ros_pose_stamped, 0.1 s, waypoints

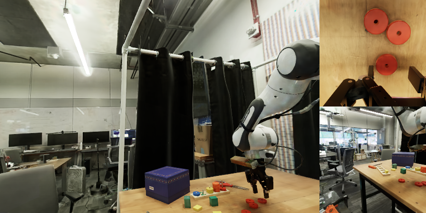R 503 -244 35, -1 -1 -100, 99 -16 -1, 54. Camera -44 499 369, 91 -40 14, -40 -92 -5
pose: {position: {x: 0.5034, y: -0.2445, z: 0.0354}, orientation: {x: -0.761, y: -0.649, z: 0.005, w: 0.000}}
gripper: {position: 0.0538}

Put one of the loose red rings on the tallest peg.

pose: {position: {x: 0.4989, y: -0.2421, z: 0.0395}, orientation: {x: -0.756, y: -0.654, z: -0.002, w: 0.002}}
gripper: {position: 0.0532}
